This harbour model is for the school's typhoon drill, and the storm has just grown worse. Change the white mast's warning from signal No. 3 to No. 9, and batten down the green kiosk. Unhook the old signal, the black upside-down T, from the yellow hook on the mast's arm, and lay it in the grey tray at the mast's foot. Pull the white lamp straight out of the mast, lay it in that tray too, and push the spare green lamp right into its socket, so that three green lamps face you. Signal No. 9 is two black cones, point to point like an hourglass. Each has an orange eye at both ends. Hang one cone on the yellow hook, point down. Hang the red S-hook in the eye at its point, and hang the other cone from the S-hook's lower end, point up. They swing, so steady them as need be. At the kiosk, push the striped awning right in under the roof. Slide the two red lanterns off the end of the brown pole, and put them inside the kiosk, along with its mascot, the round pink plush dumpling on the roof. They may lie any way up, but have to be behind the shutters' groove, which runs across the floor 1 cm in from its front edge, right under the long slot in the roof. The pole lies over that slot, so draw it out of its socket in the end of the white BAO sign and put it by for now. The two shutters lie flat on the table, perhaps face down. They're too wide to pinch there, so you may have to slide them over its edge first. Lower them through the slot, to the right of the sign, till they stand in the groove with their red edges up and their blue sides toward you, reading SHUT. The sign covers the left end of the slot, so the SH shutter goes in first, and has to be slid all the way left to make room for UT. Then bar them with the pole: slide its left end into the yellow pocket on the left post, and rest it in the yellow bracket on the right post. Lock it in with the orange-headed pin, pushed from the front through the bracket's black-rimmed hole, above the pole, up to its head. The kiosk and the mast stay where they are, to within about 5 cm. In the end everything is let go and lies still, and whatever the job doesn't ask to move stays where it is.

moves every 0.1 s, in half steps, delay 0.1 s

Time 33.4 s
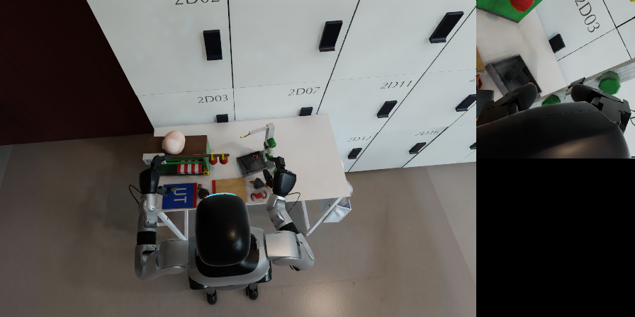C563 R523737368452529583539423550040e543733288 L436731359571548551479445581095e424728278

R522508522522522530500
R518508522520520526500
R515506517514516519500
R511504515511514515500
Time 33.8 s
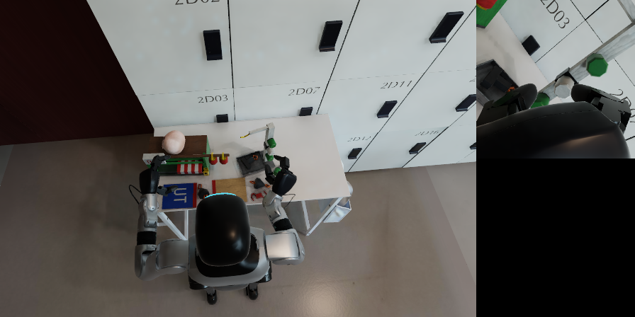C563 R526739373459511590557426535040e538735292 L436731359571548551479445581095e424728278

R507502513511512513500
R505502514509510511500
R505504512509510511500
R503504512509510511500
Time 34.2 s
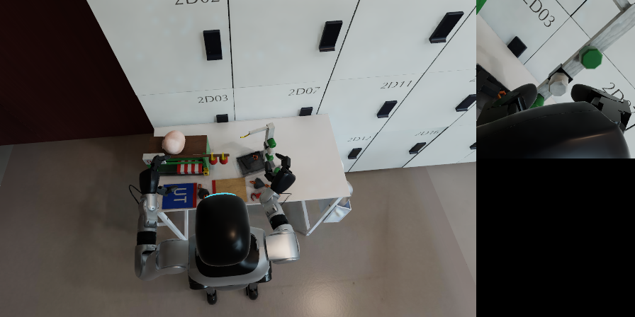C563 R527739376464503593565429527040e534735296 L436731359571548551479445581095e424728278

R501502508507506509500
hold
hold
R500496500
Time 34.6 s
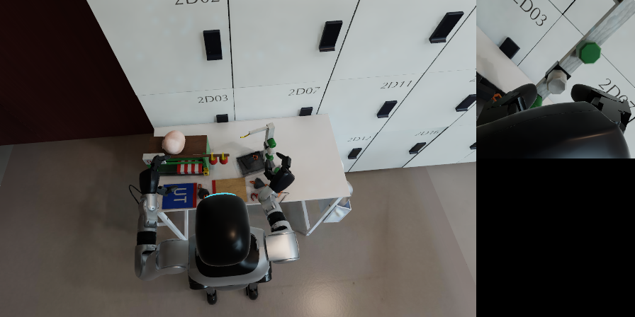C563 R527740377467500594569431524040e533735298 L436731359571548551479445581095e424728278

R498494500
R498496500
R498496500
hold
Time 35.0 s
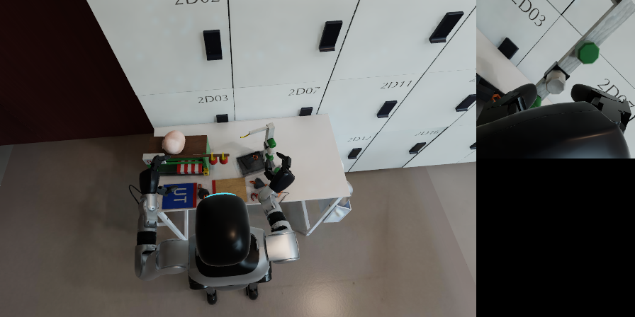C563 R527740377467499594569431523040e533735298 L436731359571548551479445581095e424728278

hold
hold
hold
R497500510
R496498520
